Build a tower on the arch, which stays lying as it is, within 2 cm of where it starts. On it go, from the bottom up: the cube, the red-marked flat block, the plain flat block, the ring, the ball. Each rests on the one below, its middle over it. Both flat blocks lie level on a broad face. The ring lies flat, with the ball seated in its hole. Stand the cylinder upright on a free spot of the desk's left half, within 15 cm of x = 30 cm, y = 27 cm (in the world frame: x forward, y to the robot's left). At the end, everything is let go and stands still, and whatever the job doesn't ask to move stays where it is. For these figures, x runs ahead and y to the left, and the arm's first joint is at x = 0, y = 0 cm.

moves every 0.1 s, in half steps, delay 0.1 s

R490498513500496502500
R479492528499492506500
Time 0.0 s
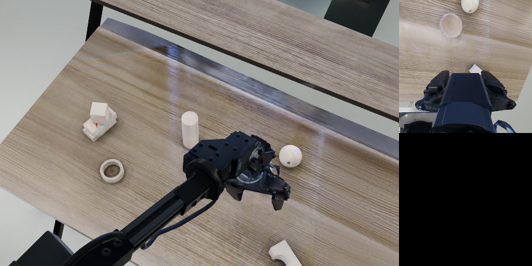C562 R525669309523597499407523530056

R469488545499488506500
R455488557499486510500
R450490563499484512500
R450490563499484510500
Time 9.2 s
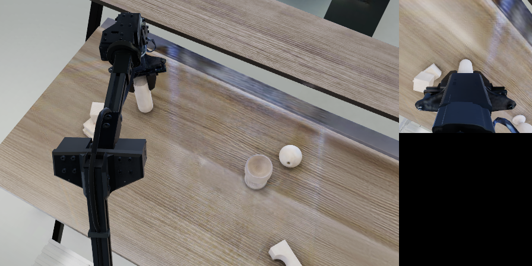C562 R474683370500600501402500479030

R498512500
R498508498500500502516
R500504500500500502516
R498504500500500500511
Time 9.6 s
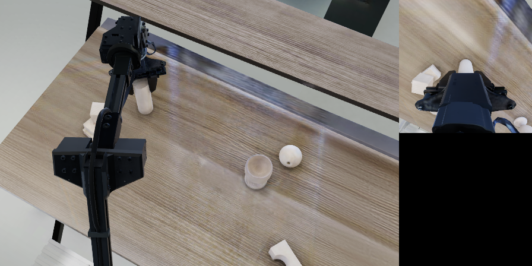C562 R474684370500600501402500479043

hold
hold
hold
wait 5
R499474506506500501511
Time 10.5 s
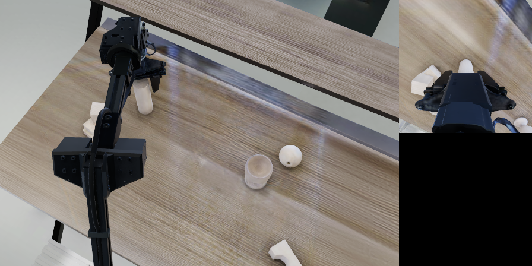C562 R474684370500600501402500479045

R501450512512500499511
R501428508508500501506
R500410504
R485426492500504500500
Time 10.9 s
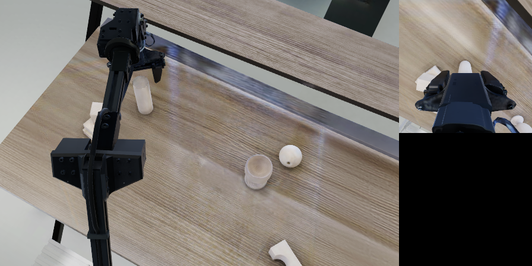C562 R474675371500600505402501479055

R468450482500508500500
R455470472498510500500
R447480468496512500500
R448494466494512499500
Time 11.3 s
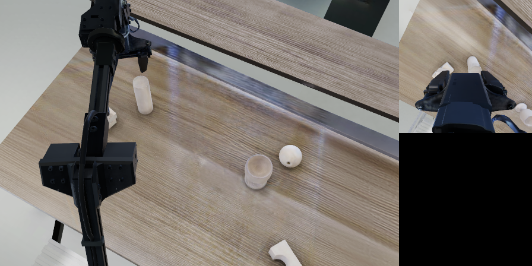C562 R466668368500600506401500489055

R449502468496512500500
R453514470498510500500
R457526473496510498500
R470534482498510498500
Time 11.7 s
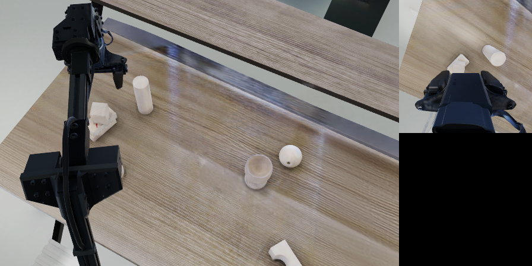C562 R456672361500600501400500499055

R485536490498508498500
R493530493498506500500
R498516498
R500514498
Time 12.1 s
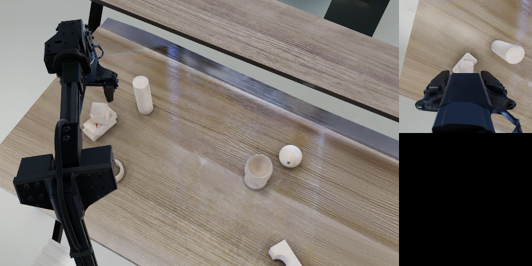C562 R454677360500600501400500503055

R502518500
R502516500
R502516502
R502516502
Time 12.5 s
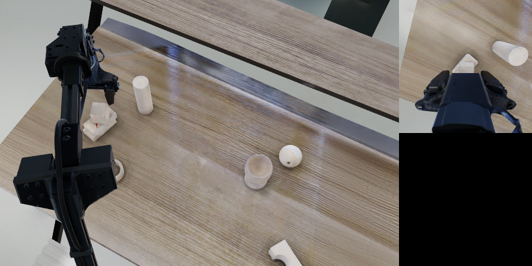C562 R454679361500600502400500503055

R502518500
R502518500
R502512500
R502506498
